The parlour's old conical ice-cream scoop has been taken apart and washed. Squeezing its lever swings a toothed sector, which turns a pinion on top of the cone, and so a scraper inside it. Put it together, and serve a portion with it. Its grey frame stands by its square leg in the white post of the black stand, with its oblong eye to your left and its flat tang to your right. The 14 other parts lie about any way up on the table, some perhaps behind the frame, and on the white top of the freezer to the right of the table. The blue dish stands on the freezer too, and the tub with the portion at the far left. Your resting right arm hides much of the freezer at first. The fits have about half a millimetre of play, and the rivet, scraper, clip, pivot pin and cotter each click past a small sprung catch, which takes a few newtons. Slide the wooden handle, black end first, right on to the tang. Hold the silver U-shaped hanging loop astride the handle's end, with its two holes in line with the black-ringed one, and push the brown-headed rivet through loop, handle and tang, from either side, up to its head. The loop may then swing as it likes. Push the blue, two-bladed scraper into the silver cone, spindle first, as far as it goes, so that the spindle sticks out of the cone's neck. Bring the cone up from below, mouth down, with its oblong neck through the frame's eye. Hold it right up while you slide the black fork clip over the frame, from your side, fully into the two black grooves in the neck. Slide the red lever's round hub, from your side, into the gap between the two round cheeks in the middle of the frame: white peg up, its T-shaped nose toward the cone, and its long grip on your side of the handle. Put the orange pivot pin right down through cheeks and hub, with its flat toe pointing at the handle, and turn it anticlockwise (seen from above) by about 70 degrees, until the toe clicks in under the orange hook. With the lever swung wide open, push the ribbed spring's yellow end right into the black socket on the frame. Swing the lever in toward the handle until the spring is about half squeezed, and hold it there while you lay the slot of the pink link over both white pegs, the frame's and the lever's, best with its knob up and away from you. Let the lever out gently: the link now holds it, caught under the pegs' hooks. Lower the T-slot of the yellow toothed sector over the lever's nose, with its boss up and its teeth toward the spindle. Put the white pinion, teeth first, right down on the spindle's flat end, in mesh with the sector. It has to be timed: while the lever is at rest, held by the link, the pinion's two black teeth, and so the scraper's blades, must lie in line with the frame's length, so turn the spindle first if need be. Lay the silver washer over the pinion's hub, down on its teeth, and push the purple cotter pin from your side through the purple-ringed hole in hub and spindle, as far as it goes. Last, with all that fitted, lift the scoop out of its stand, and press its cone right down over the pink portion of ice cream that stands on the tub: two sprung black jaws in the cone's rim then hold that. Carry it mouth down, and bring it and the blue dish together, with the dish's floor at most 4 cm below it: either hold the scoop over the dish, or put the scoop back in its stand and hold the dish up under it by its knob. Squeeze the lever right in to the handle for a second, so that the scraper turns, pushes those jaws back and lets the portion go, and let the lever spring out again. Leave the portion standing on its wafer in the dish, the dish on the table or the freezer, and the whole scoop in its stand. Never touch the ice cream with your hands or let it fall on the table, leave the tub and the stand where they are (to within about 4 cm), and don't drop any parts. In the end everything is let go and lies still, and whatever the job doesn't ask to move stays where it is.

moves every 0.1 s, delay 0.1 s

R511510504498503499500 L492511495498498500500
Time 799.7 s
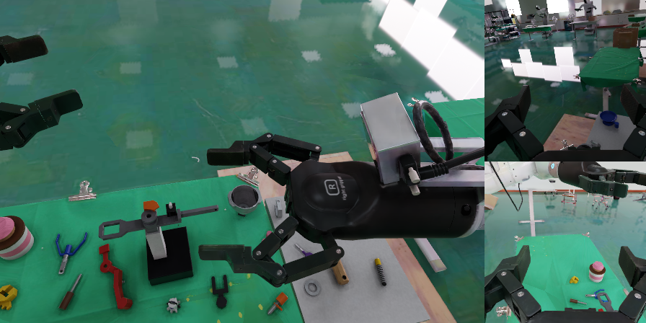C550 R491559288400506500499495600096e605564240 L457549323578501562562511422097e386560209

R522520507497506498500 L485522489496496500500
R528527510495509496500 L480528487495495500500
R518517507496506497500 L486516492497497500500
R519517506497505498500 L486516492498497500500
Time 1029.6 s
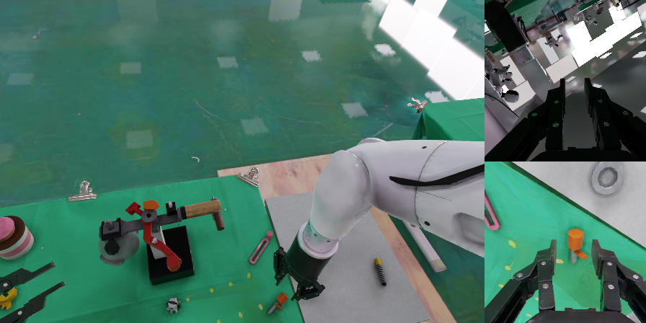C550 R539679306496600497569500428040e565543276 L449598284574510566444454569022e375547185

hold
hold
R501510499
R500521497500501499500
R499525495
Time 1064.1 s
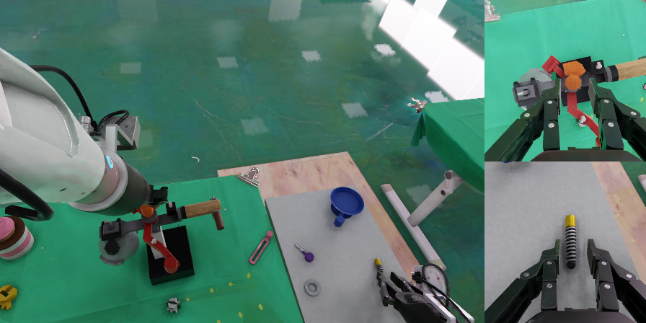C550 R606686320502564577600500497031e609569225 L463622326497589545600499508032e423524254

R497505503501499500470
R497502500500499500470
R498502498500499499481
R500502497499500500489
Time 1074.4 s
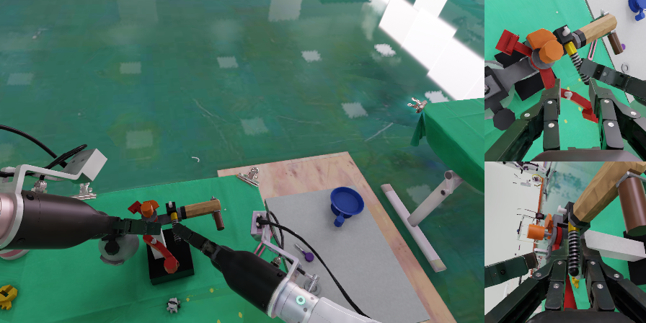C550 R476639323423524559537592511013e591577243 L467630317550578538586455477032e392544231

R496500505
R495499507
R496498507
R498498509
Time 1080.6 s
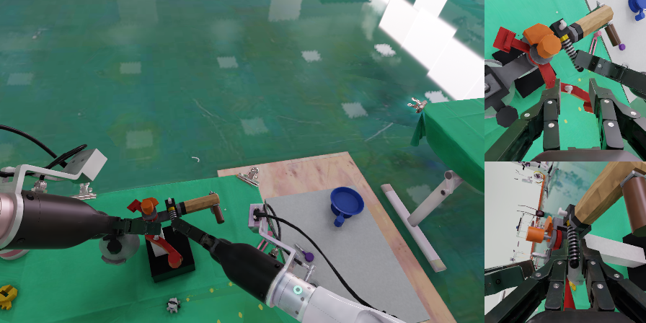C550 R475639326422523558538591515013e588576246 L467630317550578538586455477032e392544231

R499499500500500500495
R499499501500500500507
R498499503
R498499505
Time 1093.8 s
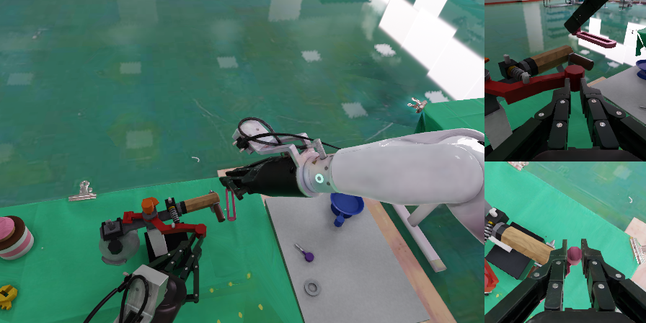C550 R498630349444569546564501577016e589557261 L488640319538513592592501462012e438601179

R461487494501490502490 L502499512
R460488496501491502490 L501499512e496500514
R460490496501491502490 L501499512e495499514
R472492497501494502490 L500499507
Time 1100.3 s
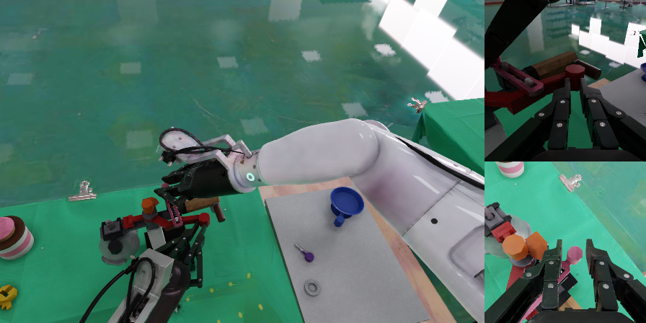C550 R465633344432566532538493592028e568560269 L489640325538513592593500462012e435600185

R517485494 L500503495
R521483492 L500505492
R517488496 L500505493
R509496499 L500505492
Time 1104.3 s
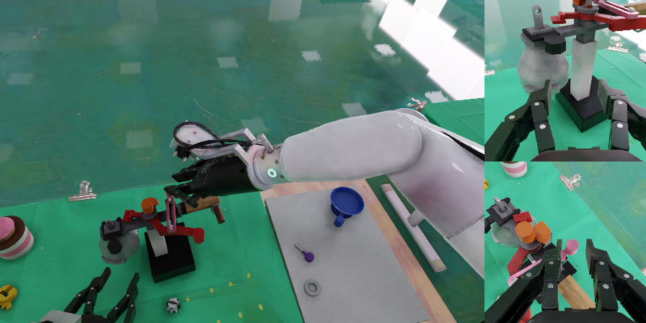C550 R472627341433566532538493592028e576557268 L451651304516524596599497484054e425595162

L475510496497496500500
L474509496497495500500
L469511495497494500500
L464513495496493500500
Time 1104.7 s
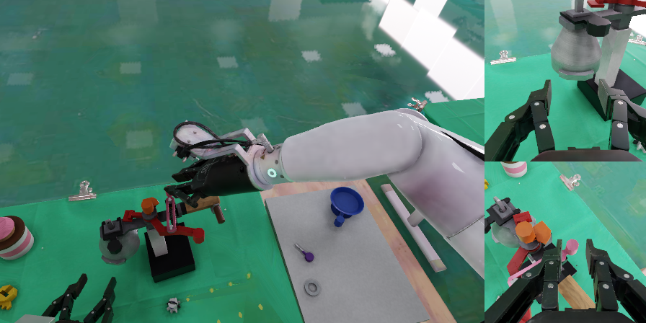C550 R472627341433566532538493592028e576557268 L439655302510528596600497491054e424594160

L474509496497495500500
L474509496497496500500
L469510495497495500500
L462513494496493501500
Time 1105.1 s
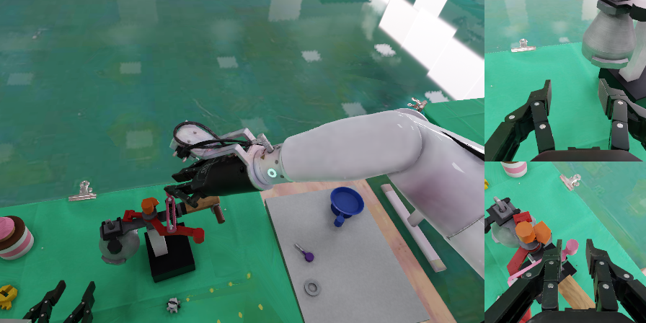C550 R472627341433566532538493592028e576557268 L430658301504531595600496497054e423594159

L474509496497495501500
L475509496497495500500
L469511495496494500500
L463512494496493500500
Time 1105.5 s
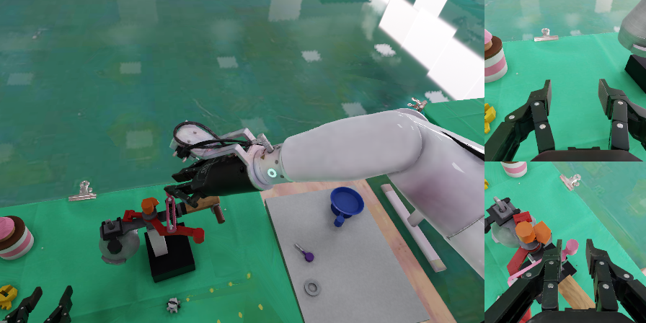C550 R472627341433566532538493592028e576557268 L416663299495536593600498506054e422593159

L474508496497496500500
L474509496497495500500
L468510496496494500500
L464513495496493500500
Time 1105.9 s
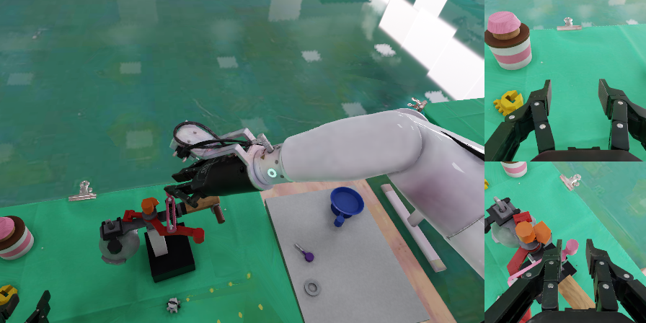C550 R472627341433566532538493592028e576557268 L404667297489540591599498513054e421593159

L474509496497495500500
L474509496497495500500
L470510497496494500500
L467510497496493500500
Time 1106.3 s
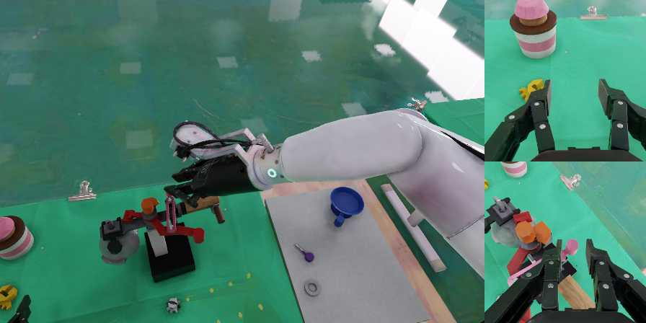C550 R472627341433566532538493592028e576557268 L393671295482545588598499521054e421593161

L473508497497494500500
L482510500498496500500
L488511504
L492509506499499500500
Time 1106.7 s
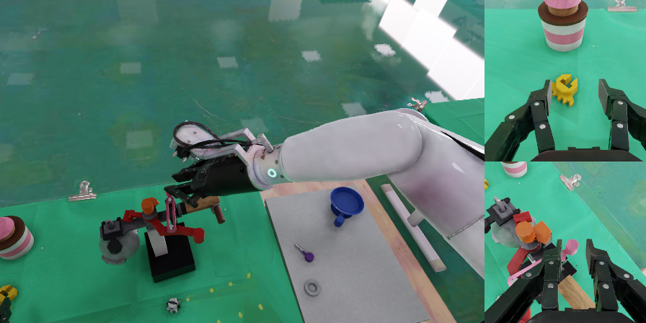C550 R472627341433566532538493592028e576557268 L383675295476548584596501528054e421594164

L493507506
L494506505499499500500
L495506503
L495505503499498499500
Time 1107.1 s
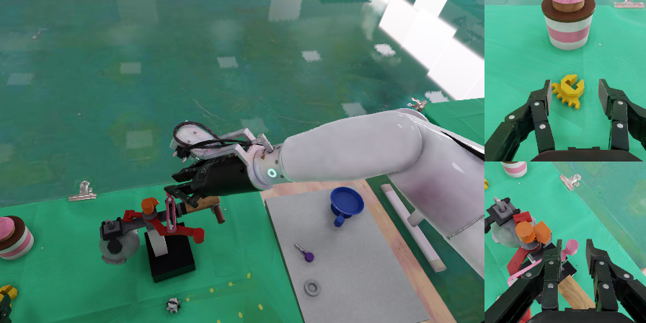C550 R472627341433566532538493592028e576557268 L380677297475549583596501528054e419595168

L495506503
L495505503
L498503502
hold
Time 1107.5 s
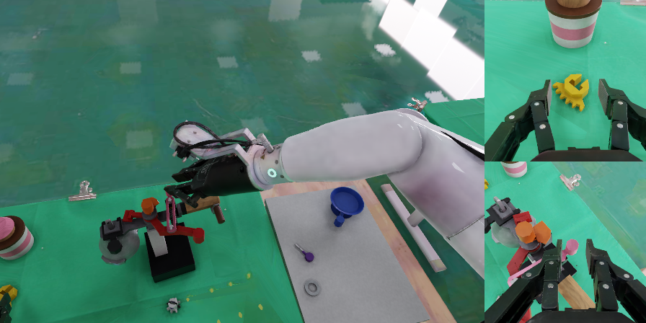C550 R472627341433566532538493592028e576557268 L379679298474550583595501530054e419595171

hold
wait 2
L500508507500499501500
L501515514
L503516517
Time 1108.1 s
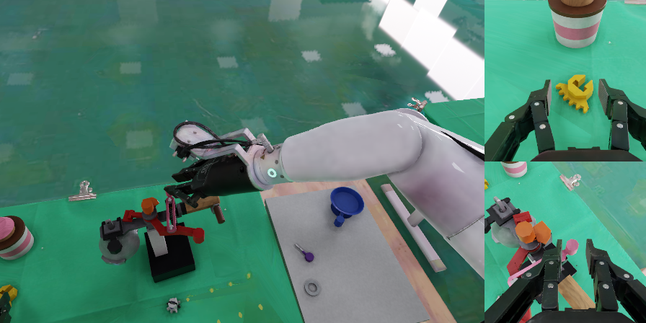C550 R472627341433566532538493592028e576557268 L378682299472550582595501531054e419595174

L499513516
L498510512
L499506509
L500503504500500501467
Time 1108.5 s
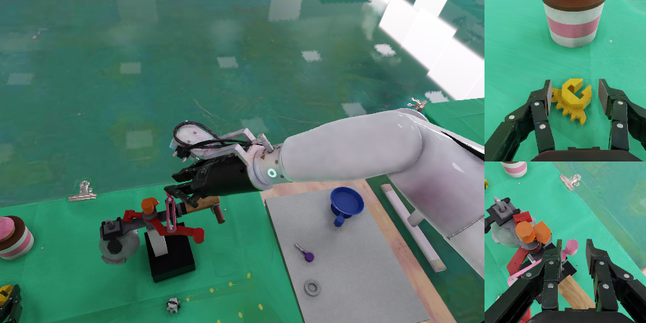C550 R472627341433566532538493592028e576557268 L377687305472550582595501531054e419596184

L501501502500500501467
L502501501500500500476
L500501500500500500488
L500500500500500500488
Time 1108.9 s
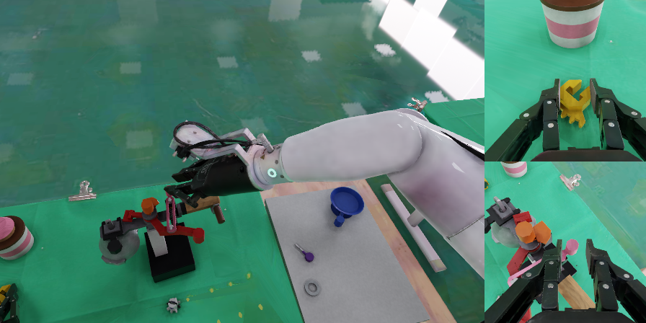C550 R472627341433566532538493592028e576557268 L377687306472549582595502531034e420596186

L501500500500500500488
L501493500
L501486499
L498476499
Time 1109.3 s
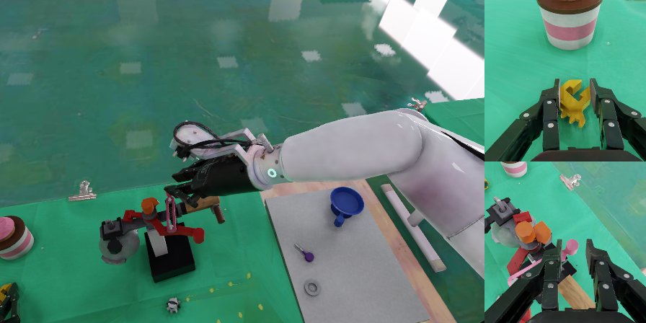C550 R472627341433566532538493592028e576557268 L378685306472549583595502531034e420596184

L497472499
L497482499
L498495498
L499502497
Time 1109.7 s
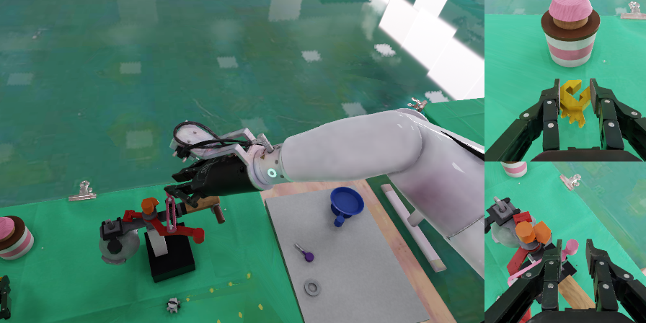C550 R472627341433566532538493592028e576557268 L378677306472549583595502531034e421596177

hold
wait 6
L512486506501508499490
L525473512502516499490
L529464514502519501490
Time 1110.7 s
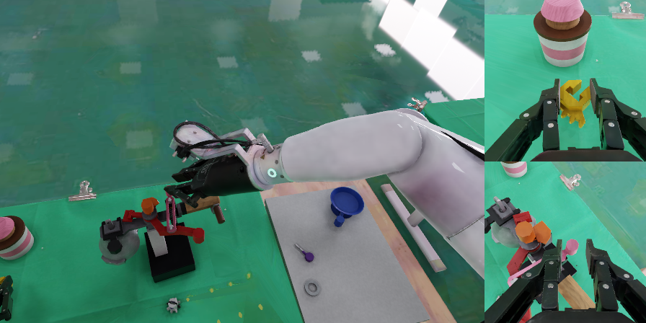C550 R472627341433566532538493592028e576557268 L380676306476549584596500528034e417595176

L531463514501519501490
L533460514500519500490
L533458512500518501490
L534458511500517501490
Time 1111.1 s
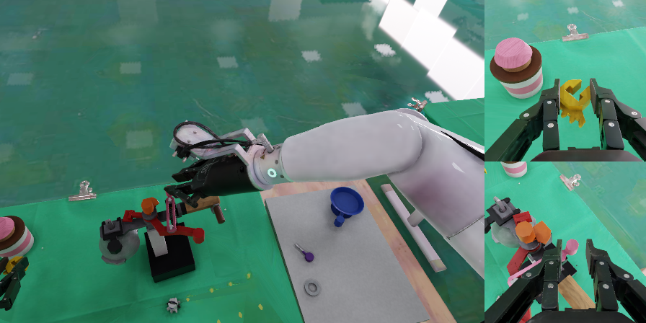C550 R472627341433566532538493592028e576557268 L393661312500548588600499501034e395580177

L536459510500517501490
L534459511500517501490
L535459511500518501490
L537461511501518501490
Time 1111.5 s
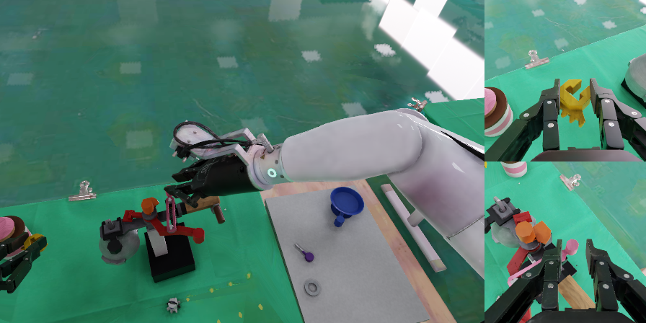C550 R472627341433566532538493592028e576557268 L410642317523548585597498474034e380560187

L538461511502519502490e491463532
L535472509501516502490
L532479509500514502490
L533484508500513501490
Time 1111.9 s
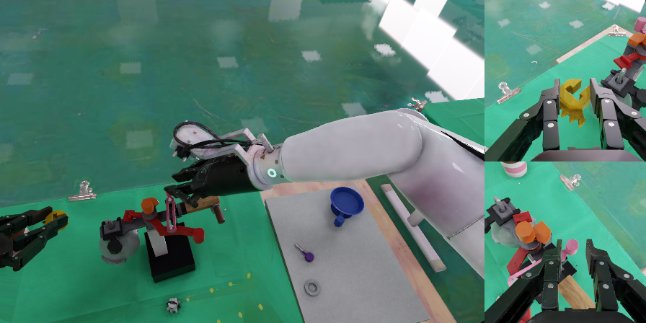C550 R472627341433566532538493592028e576557268 L425628322542547577588499453034e377545199

L520489506501508501490
L521496506500507501490
L529500508499509501490
L538495512500511501490
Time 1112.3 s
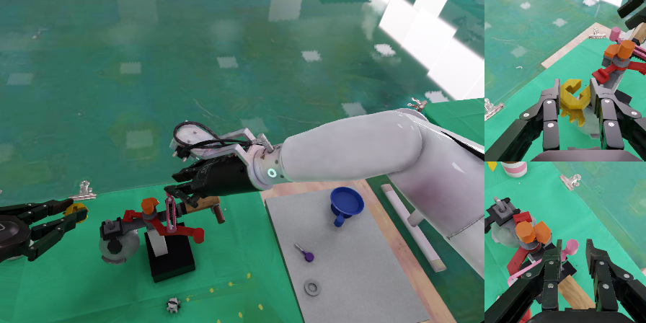C550 R472627341433566532538493592028e576557268 L435624324551548572582499443034e378542208

L524498506500507501490
L520504506499506501490
L520508507499505502490
L526506508500506502490e512506518
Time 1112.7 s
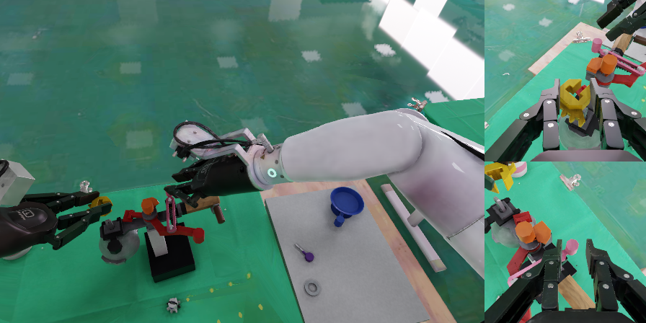C550 R472627341433566532538493592028e576557268 L445624328557549566576499435034e382542217

L520506506499505501490
L514505506500504501490
L510503503
L505506501
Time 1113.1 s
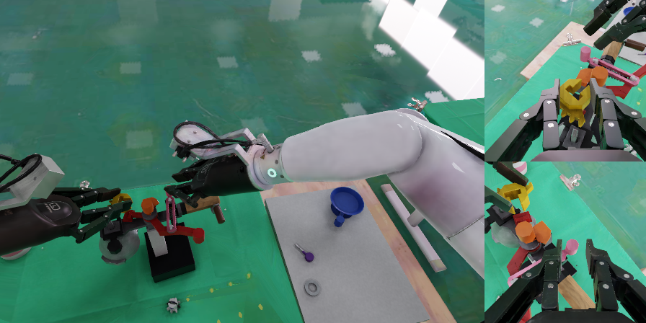C550 R472627341433566532538493592028e576557268 L452626330560550562572500430034e386543223

L502509500
L502509500499501501490
L502507501
L502507501
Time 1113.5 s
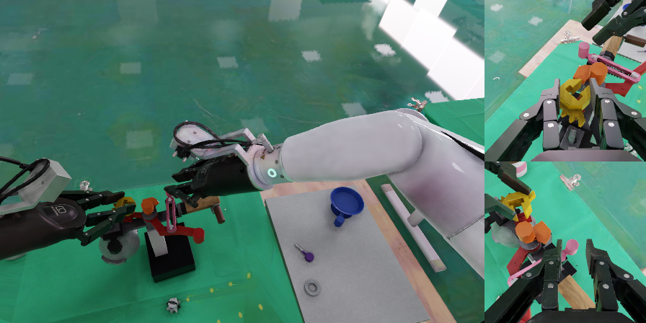C550 R472627341433566532538493592028e576557268 L453629331561550562571500430034e387545224

L502509500
L503506500
L502502501
hold
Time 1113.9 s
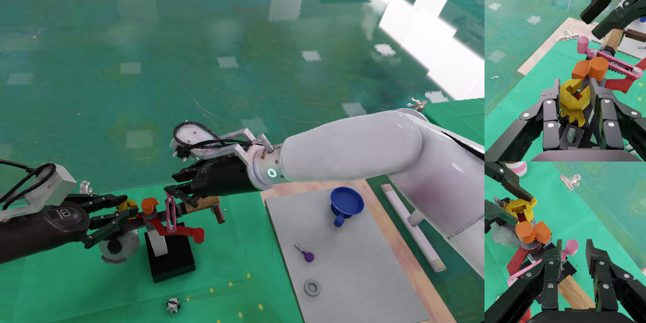C550 R472627341433566532538493592028e576557268 L454632330561551561571500429034e389547225

hold
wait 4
L501501499500500500506
L502502499
L502504499
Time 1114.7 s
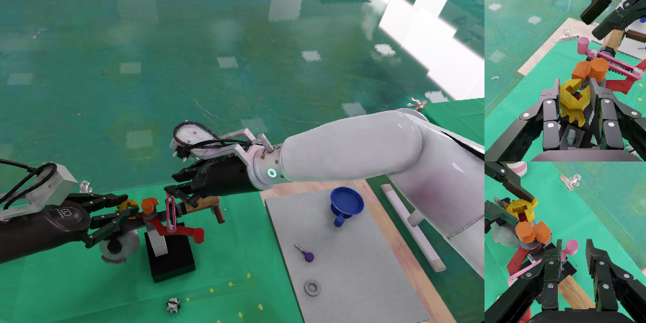C550 R472627341433566532538493592028e576557268 L454632331561551561571500429034e389547225

L500506500
L500505500
L500505500
L500506500
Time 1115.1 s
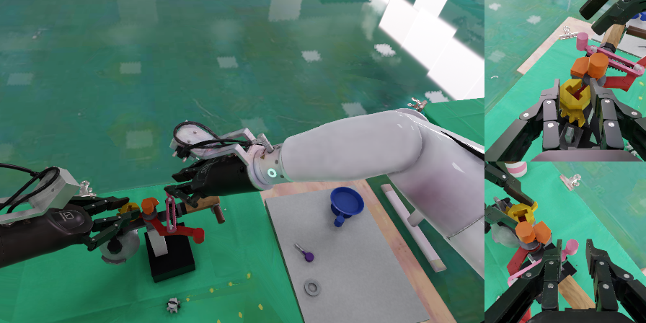C550 R472627341433566532538493592028e576557268 L454634330561551561571500429034e389548225

L500505499
L501502499
L500500500
hold
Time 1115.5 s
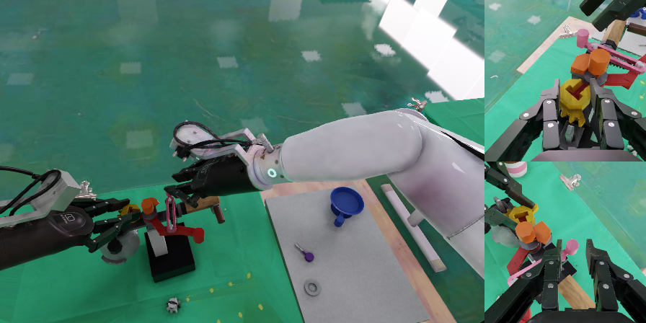C550 R472627341433566532538493592028e576557268 L454635330561551561571500429034e390550225

hold
L501501500499500500514
L501501500499500500513
L500500500500500501510
L498501500
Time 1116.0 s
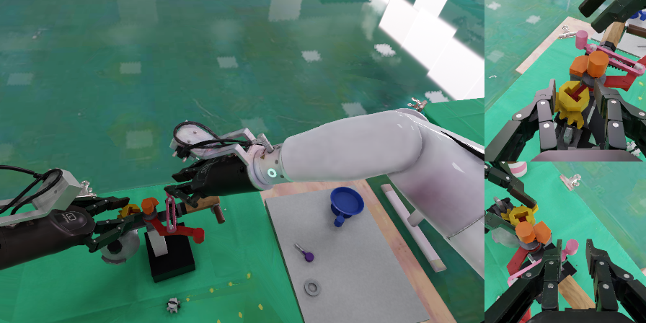C550 R472627341433566532538493592028e576557268 L455635331561551561571500429045e390549226

hold
L499501499
L500500499
L490491490
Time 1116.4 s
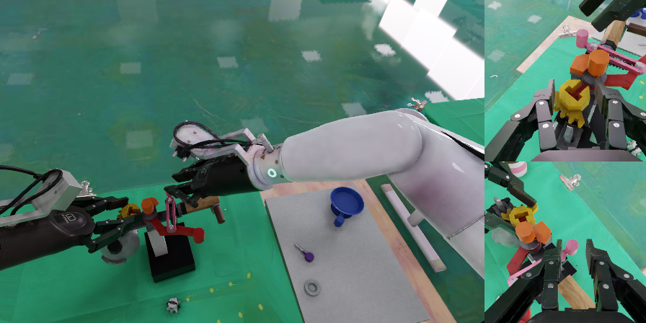C550 R472627341433566532538493592028e576557268 L455635330561551561571500429046e389548225

L479483480
L492483476497500501495
L513486475495500502495
L521487479496501502500
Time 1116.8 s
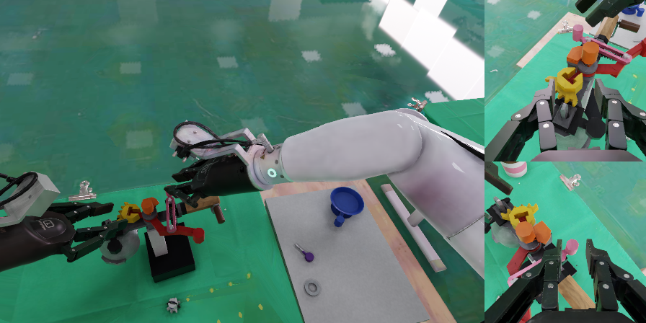C550 R472627341433566532538493592028e576557268 L452630323560554559571498430044e384542220

L517502483495501503500
L520514484493501503500
L528518481493502503500
L519511488496501502500
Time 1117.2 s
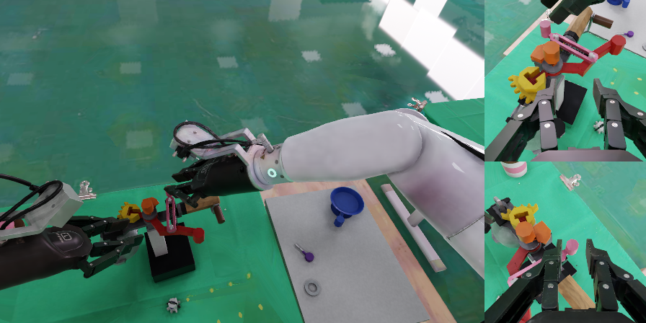C550 R472627341433566532538493592028e576557268 L459631316559560554570495429042e383535221

L517515491495501502500
L519522491493501503500
L526526488492502504500
L517517492495501503500
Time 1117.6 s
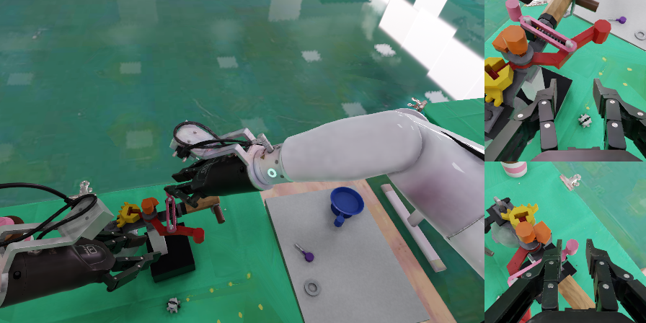C550 R472627341433566532538493592028e576557268 L467638311557566548570491429042e387532227

L513519493495500503500
L512527493493499505500
L517532490492499506500
L511520495496499504500
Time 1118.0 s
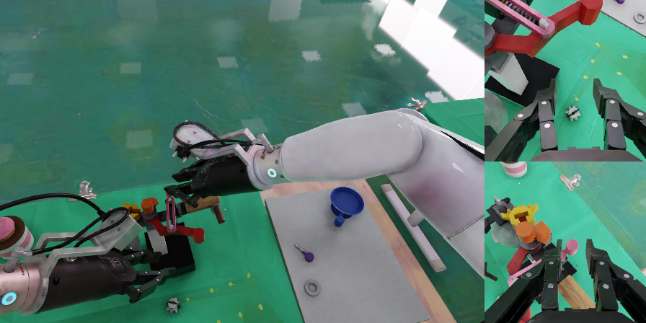C550 R472627341433566532538493592028e576557268 L473648307554574541570488430042e394531236

L504522494495498506500
L499531492493496509500
L502532492493497509500
L498529491494496509500
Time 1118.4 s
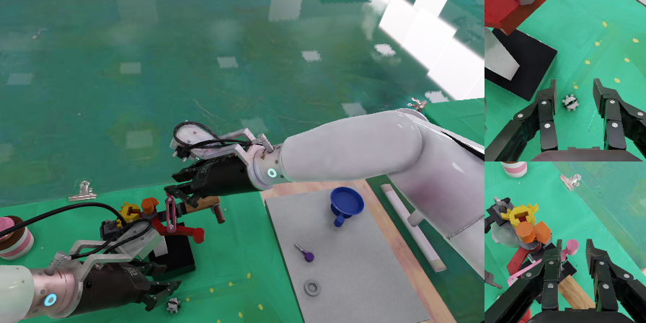C550 R472627341433566532538493592028e576557268 L475660304543583536575489434042e407529246

L494524493495495510500
L495519493496496509500
L497514493497497506500
L497512494497497505500
